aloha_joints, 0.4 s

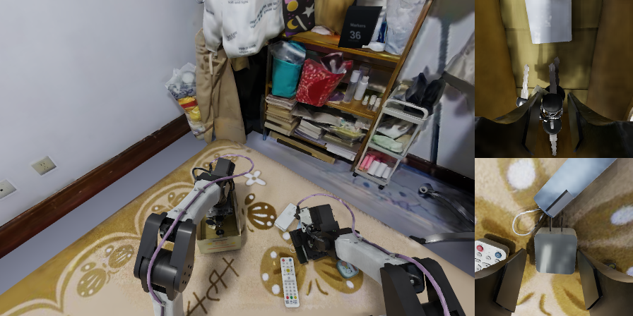R joints 11 83 37 -18 -5 -7, 269 -172 27, 42 15 -90, 33 -95 -1, 66. L joints -17 106 81 -44 -9 -22, 379 129 93, 37 5 -93, 11 -99 -1, 34. Camera -91 64 866, 70 0 -72, -1 -100 -1
[-0.295, 1.857, 1.406, -0.774, -0.157, -0.377, 0.39, 0.185, 1.450, 0.638, -0.307, -0.079, -0.129, 0.76]

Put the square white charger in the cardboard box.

[-0.299, 1.900, 1.328, -0.660, -0.163, -0.387, 0.00, 0.178, 1.456, 0.660, -0.323, -0.075, -0.132, 0.76]
